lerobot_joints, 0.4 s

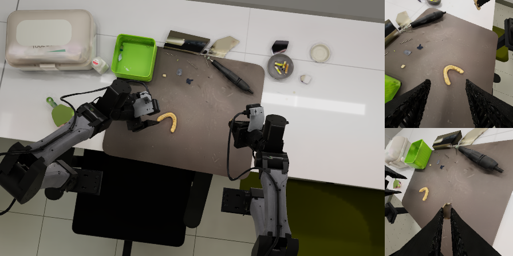R joints 2 57 28 -26 -36 3, 240 -204 113, 45 60 -67, 31 -80 -51, 14. L joints -33 83 42 -11 29 26, 247 53 97, 17 -69 -70, -94 -33 9, 65. Camera 49 -103 1337, 13 2 -99, 13 -99 0
{"right_j1.pos": 1.5, "right_j2.pos": 57.2, "right_j3.pos": 28.5, "right_j4.pos": -26.2, "right_j5.pos": -35.9, "right_j6.pos": 2.9, "right_grip.pos": 15, "left_j1.pos": -32.8, "left_j2.pos": 83.5, "left_j3.pos": 42.0, "left_j4.pos": -11.4, "left_j5.pos": 28.9, "left_j6.pos": 25.6, "left_grip.pos": 70}

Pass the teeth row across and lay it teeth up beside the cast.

{"right_j1.pos": 9.2, "right_j2.pos": 67.3, "right_j3.pos": 30.1, "right_j4.pos": -7.1, "right_j5.pos": -51.3, "right_j6.pos": 23.7, "right_grip.pos": 0, "left_j1.pos": -25.7, "left_j2.pos": 81.1, "left_j3.pos": 34.1, "left_j4.pos": 9.2, "left_j5.pos": 48.2, "left_j6.pos": 30.9, "left_grip.pos": 71}
